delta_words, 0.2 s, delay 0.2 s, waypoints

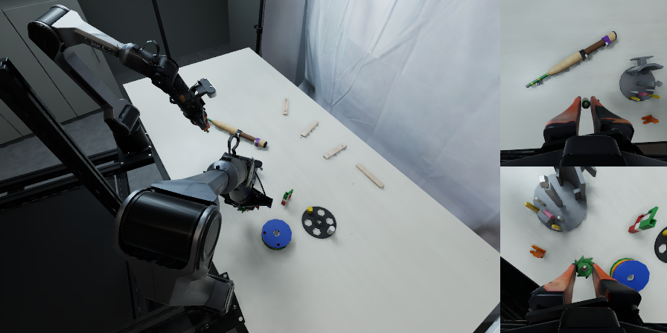R -14 616 340, 4 98 18, 96 1 -29, 24. L -147 564 612, 31 94 16, 47 -1 -88, 13. Camera 688, 1 79 61, 100 -1 0

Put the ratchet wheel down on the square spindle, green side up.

R left 1 up 44 away 54 tipnear 2 cw 15 close 24 L away 1 tipaway 1 close 13
